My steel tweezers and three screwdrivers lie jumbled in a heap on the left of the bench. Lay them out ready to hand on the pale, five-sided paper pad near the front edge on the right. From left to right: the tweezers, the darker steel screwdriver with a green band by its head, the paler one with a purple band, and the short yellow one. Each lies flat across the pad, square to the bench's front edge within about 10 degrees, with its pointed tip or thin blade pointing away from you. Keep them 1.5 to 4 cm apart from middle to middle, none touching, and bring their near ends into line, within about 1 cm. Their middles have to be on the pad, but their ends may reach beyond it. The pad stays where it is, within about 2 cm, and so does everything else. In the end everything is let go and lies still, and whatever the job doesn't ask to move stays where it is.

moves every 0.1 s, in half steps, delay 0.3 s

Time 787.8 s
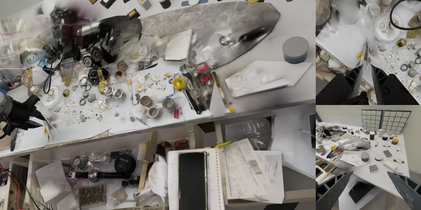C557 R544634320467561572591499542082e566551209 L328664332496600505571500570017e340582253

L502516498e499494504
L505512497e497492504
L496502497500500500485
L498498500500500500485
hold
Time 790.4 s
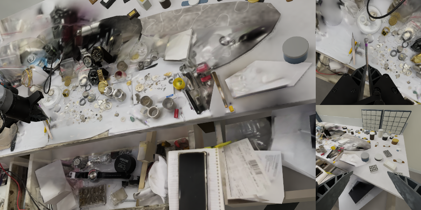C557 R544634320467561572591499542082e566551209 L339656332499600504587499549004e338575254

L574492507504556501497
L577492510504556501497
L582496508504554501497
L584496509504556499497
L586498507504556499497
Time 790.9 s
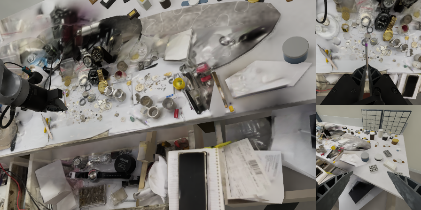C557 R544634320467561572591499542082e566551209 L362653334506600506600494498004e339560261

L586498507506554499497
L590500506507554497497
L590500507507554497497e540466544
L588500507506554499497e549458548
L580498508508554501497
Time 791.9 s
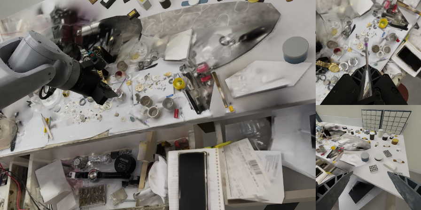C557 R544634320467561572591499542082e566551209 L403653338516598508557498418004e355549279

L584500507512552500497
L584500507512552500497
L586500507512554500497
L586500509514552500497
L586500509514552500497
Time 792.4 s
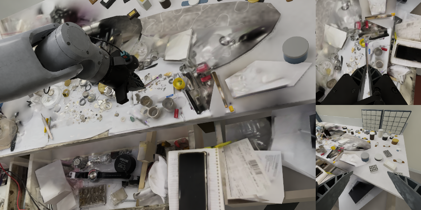C557 R544634320467561572591499542082e566551209 L425653340522597510512507401004e368547286

L586502505514552502497
L586504505514552502497
L587504503514552500497
L584502505516550500497
L586502505518550501497
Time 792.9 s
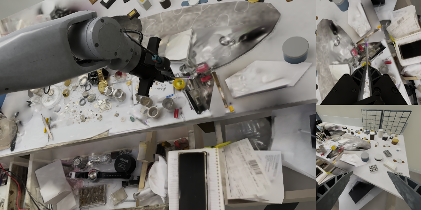C557 R544634320467561572591499542082e566551209 L446652343527596511465520408004e383546292

L588504505518552501497
L586506505518552501497
L586508507518550501497e562528501
L584518507518550501497e563538497
L587526503518550501497
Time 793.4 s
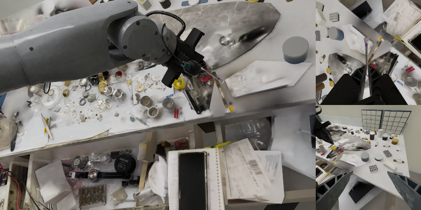C557 R544634320467561572591499542082e566551209 L468652344532594512428532438004e399549294

L575542501518546501497
L561552501518542501497
L538556500512530502497
L529552496508520501497
L514542498504510501497e514550488
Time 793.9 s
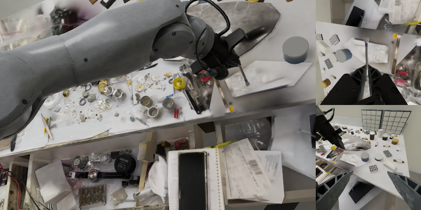C557 R544634320467561572591499542082e566551209 L487658347537592513410539482004e414558292

L507534495e505542491
L507520497
L502514498
L505506497
L505504497
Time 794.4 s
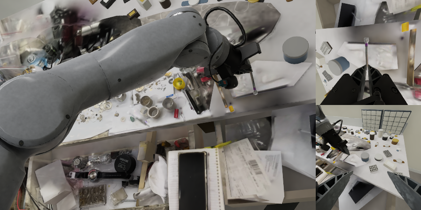C557 R544634320467561572591499542082e566551209 L492668347538592513408538496004e421569289

L503502496
L503502496
hold
hold
hold
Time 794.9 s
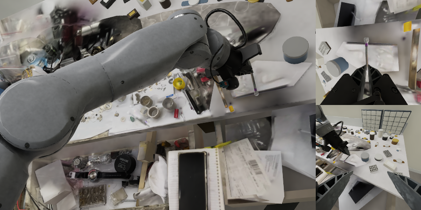C557 R544634320467561572591499542082e566551209 L492670346538592513408539496004e422570289

hold
L496502497
L492506499
L486506500
L484504502
L488504502
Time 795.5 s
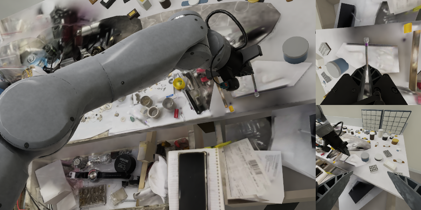C557 R544634320467561572591499542082e566551209 L492670346538592513408539496004e421570289

L490502502
L494502501e486508502
L495500503e486510502
L502498500498498498514
L500498500500498498510
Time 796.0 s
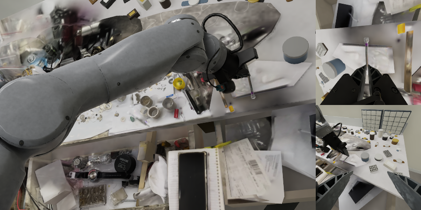C557 R544634320467561572591499542082e566551209 L489671346538592513408538496004e419570290

L498490500500498500506
L498480502
L491460503
L482446501
L452436499499496504537
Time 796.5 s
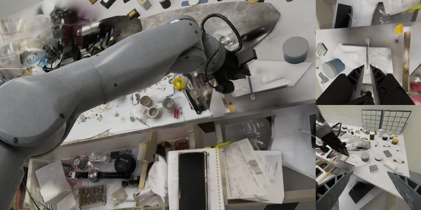C557 R544634320467561572591499542082e566551209 L489670346538592513408539496014e416570290

L426436495497492506537e417440516
L394446492497490508524e395442510
L378454490495490505505
L369470486495490507500
L364480488497488508500
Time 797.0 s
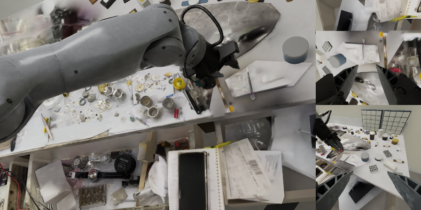C557 R544634320467561572591499542082e566551209 L475657344534593513407535491049e401557293

L365492484497488510500
L363496483497488510500
L365496484497488508500
L365496484497488508500
L367496484497488510500
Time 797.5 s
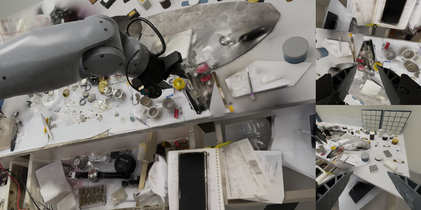C557 R544634320467561572591499542082e566551209 L445653340527596511406529482050e379547291

L367498484497488510500
L365498484497488508500e423496450
L365498484497488508500e425502446
L367498482499488508500
L369496482499488508500
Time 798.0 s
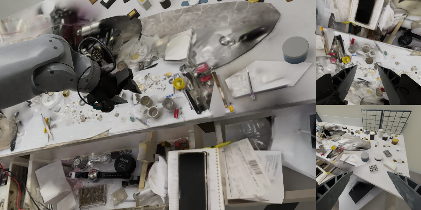C557 R544634320467561572591499542082e566551209 L408653335517598510406519472050e359542280

L367498482497488508500
L367498484499486508500
L367498486499486508500
L367498484499488508500
L367498486500486510500
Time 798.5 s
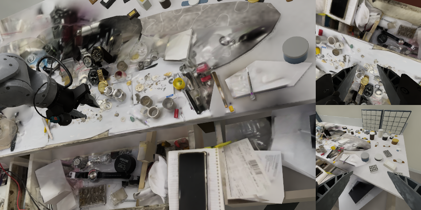C557 R544634320467561572591499542082e566551209 L375653331509599509408512463050e345542267

L367502484501486508500e468520455
L381514486499488508500e476526468
L391528486499486508500
L419532490499490506500
L435532490499492506500
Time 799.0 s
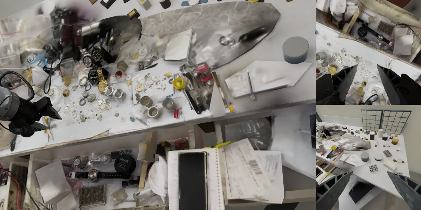C557 R544634320467561572591499542082e566551209 L345654327501600508411504455050e338544258

L461524492499494504500
L481516495
L494508499
L498504500
hold
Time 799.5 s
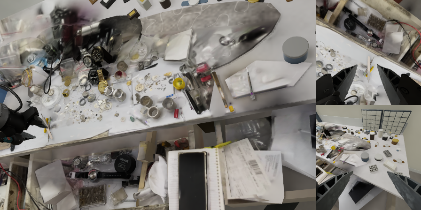C557 R544634320467561572591499542082e566551209 L328660325496600507414500448050e337549257

hold
hold
L502514498500500500465
L503528494498500500465
L503546492498500500478
L503556494
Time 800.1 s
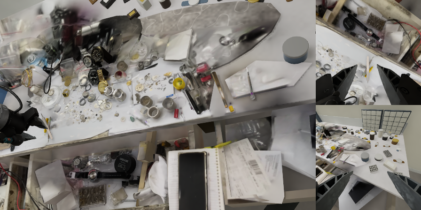C557 R544634320467561572591499542082e566551209 L328661325496600507414500448037e337550258

L501544492
L501526496
L500512502
L502508502
L502502502500500500485
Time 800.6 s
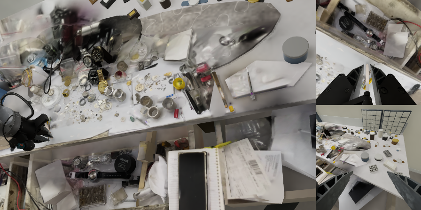C557 R544634320467561572591499542082e566551209 L328671323496600506414500448015e339554261

L502500502500500500485
L502498502500500498492
L502498502500500498492
L502492502500500500492
L500490500
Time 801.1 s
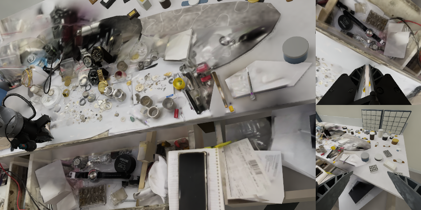C557 R544634320467561572591499542082e566551209 L328673323496600506414500448009e339555262

L502478502
L500470502
L500466502
L498464500
L498470500
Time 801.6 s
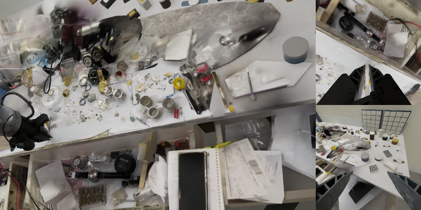C557 R544634320467561572591499542082e566551209 L328669323496600506414500449009e339553261

L500476502
L500488500
L500496500
hold
hold
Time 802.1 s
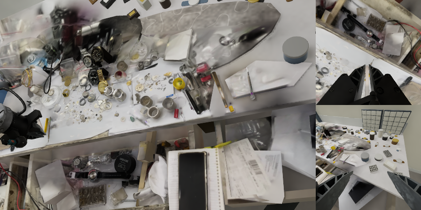C557 R544634320467561572591499542082e566551209 L328663323496600506414500448009e337550258

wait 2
L512492498
L526484500500502500492
L564466506500508500492
L592454506498510500492
L622456510500512498492
L636462512500514498492
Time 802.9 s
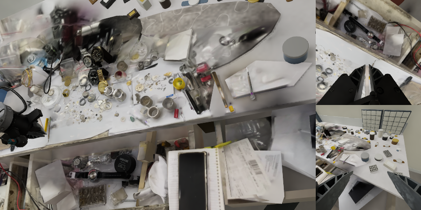C557 R544634320467561572591499542082e566551209 L332661323496600505414499449009e337549258

L644478510498516498492
L642490511500516500492
L642498507498516500492e540502555
L643500503496516499492e546508557
L645502506498514498492
